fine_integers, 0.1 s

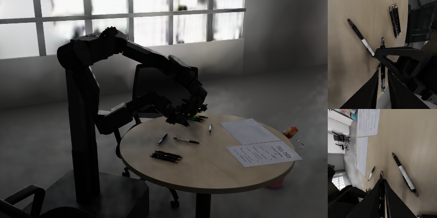R 508 -12 87, 68 31 -66, -44 -55 -71, 9. L 480 20 101, -33 -63 -70, -44 -55 70, 20. Camera 993 -1665 797, -32 88 -34, 94 34 0
50823,-1207,8683,-22196,9568,-7271,945,48012,2014,10109,22460,-7195,-1700,1954

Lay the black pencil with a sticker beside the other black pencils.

50535,-3472,7446,-22670,9427,-7072,396,49019,3707,11776,22455,-7206,-1714,2021
